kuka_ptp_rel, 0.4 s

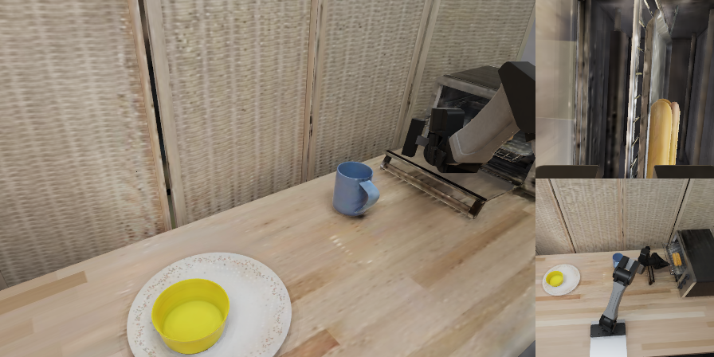R joints -32 131 74 39 43 -79, 377 -408 107, 23 -95 -21, 6 -21 98, 7. Camera -2 468 497, 71 -48 -52, -55 -84 2

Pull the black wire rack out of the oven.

PTP_REL {A1 1.64, A2 -1.13, A3 -2.34, A4 0.77, A5 1.52, A6 0.73}
GRIP(0.0)
